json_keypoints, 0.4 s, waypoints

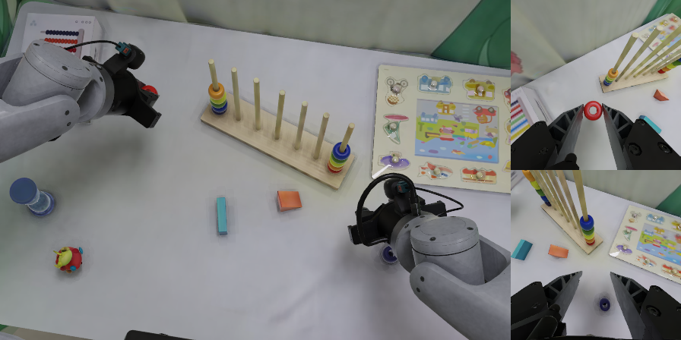R 334 -193 121, 46 21 -86, 41 -91 -1, 43. L 440 188 177, 42 -26 -87, -52 -86 0, 28. Camera 81 -39 1092, 28 4 -96, 16 -99 0
{"right": {"points": [279.3, -218.1, 224.9, 321.2, -163.8, 121.5, 347.3, -221.2, 121.1]}, "left": {"points": [390.2, 218.9, 281.7, 428.1, 167.7, 177.3, 452.7, 208.5, 177.1]}}

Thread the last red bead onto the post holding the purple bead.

{"right": {"points": [257.7, -238.9, 195.0, 299.5, -185.1, 91.2, 325.3, -243.3, 90.9]}, "left": {"points": [411.6, 194.1, 322.5, 452.9, 148.9, 218.8, 465.2, 164.6, 218.7]}}
